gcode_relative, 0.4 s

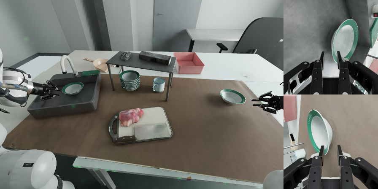R 555 -627 72, 58 55 -60, -44 -41 -80, 29. L 520 693 82, 63 -29 -72, 65 -30 70, 31. Camera -73 3 623, 75 11 -65, 12 -99 -2

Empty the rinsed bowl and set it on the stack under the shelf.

T1 G91 G1 X0.0 Y0.0 Z0.0 A0.0 B0.0 C0.0 S29.7
T2 G91 G1 X4.0 Y-2.8 Z-4.3 A-0.3 B-1.3 C-0.1 S30.4
